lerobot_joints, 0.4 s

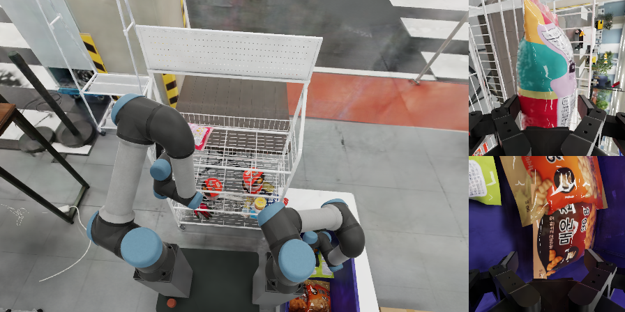R joints -246 31 53 29 123 220, 93 -459 304, -63 8 -77, -76 13 63, 85. L joints -202 -47 142 -250 -77 -96, 552 231 980, 91 -13 -40, 40 -6 92, 72. Camera -196 -40 1943, 57 2 -82, 8 -100 3
{"right_j1.pos": -245.8, "right_j2.pos": 31.3, "right_j3.pos": 52.7, "right_j4.pos": 29.0, "right_j5.pos": 122.7, "right_j6.pos": 220.1, "right_grip.pos": 100, "left_j1.pos": -201.8, "left_j2.pos": -47.0, "left_j3.pos": 141.7, "left_j4.pos": -250.4, "left_j5.pos": -77.3, "left_j6.pos": -95.7, "left_grip.pos": 85}

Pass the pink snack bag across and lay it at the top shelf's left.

{"right_j1.pos": -246.7, "right_j2.pos": 43.0, "right_j3.pos": 34.4, "right_j4.pos": 38.8, "right_j5.pos": 127.2, "right_j6.pos": 221.1, "right_grip.pos": 100, "left_j1.pos": -193.9, "left_j2.pos": -46.6, "left_j3.pos": 145.9, "left_j4.pos": -255.5, "left_j5.pos": -96.2, "left_j6.pos": -87.3, "left_grip.pos": 88}
